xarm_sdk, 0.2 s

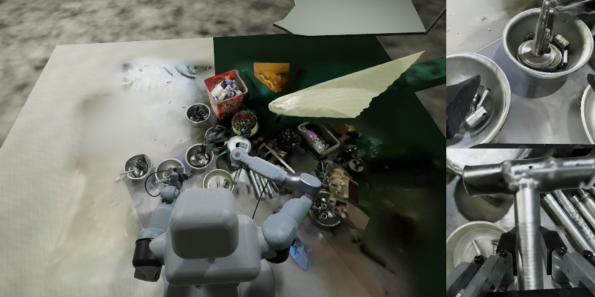R 521 -172 267, 31 -12 -94, -37 -93 0, 21. L 533 200 207, 79 -15 -60, -18 -98 1, 101. Camera -80 -45 1510, 50 -1 -87, -6 -100 -2
right.set_servo_cartesian([520.7, -172.0, 266.7, -179.7, -19.6, -22.0])
right.set_gripper_position(177)
left.set_servo_cartesian([533.0, 200.3, 206.6, 179.3, -53.0, -9.6])
left.set_gripper_position(850)

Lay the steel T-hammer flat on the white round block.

right.set_servo_cartesian([557.5, -175.8, 287.3, -180.0, -20.2, -22.1])
right.set_gripper_position(0)
